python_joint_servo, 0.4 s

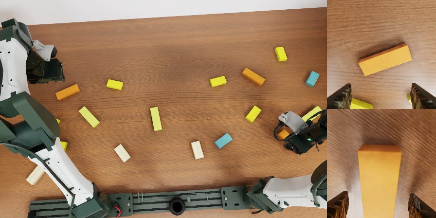R joints -46 96 48 -44 1 -79, 173 -428 17, -2 0 -100, 55 -84 -1, 58. L joints 21 132 121 -75 1 19, 433 410 102, 7 1 -100, 4 -100 0, 58. Camera 54 31 787, 33 -1 -94, -6 -100 -1
right.servo_j([-0.800, 1.668, 0.844, -0.768, 0.018, -1.380])
right.gripper.move(0.058)
left.servo_j([0.360, 2.296, 2.104, -1.314, 0.010, 0.327])
left.gripper.move(0.058)

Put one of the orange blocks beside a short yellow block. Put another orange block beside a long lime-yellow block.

right.servo_j([-0.804, 1.686, 0.829, -0.740, 0.013, -1.379])
left.servo_j([0.322, 2.303, 2.173, -1.382, -0.077, -0.584])
